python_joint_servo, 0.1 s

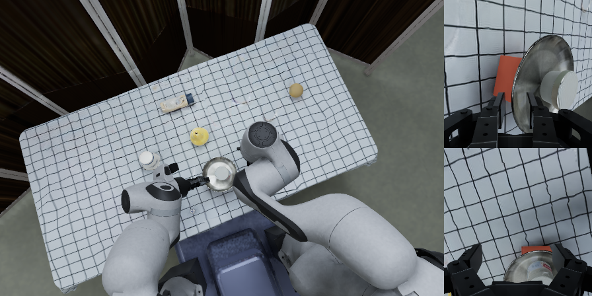R joints 14 -21 -1 -158 -1 138 74, 371 -173 185, 2 0 -100, -96 29 -2, 74. L joints -17 4 -4 -153 -84 140 10, 360 12 91, 0 -68 -73, 0 -73 68, 24. Camera 230 -14 1199, 20 -8 -98, -36 -93 0
right.servo_j([0.237, -0.369, -0.026, -2.755, -0.024, 2.405, 1.300])
right.gripper.move(0.074)
left.servo_j([-0.289, 0.074, -0.068, -2.667, -1.467, 2.445, 0.183])
left.gripper.move(0.024)

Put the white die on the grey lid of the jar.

right.servo_j([0.128, -0.453, -0.163, -2.785, -0.097, 2.338, 1.092])
left.servo_j([-0.277, -0.044, -0.045, -2.712, -1.284, 2.448, 0.066])
